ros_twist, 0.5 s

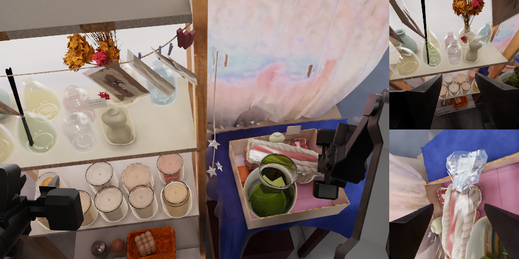R 386 -407 -220, 52 -16 -84, -82 20 -54, 80. L 224 230 149, 85 -14 -51, -16 -99 0, 52. Camera -51 -2 649, 57 -5 -82, -12 -99 -2

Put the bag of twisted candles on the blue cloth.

right_twist: {linear: {x: -0.002, y: -0.010, z: -0.020}, angular: {x: 0.02, y: -0.05, z: -0.10}}
right_gripper: {position: 0.080}
left_twist: {linear: {x: 0.000, y: 0.000, z: 0.000}, angular: {x: 0.00, y: 0.00, z: 0.00}}
left_gripper: {position: 0.052}
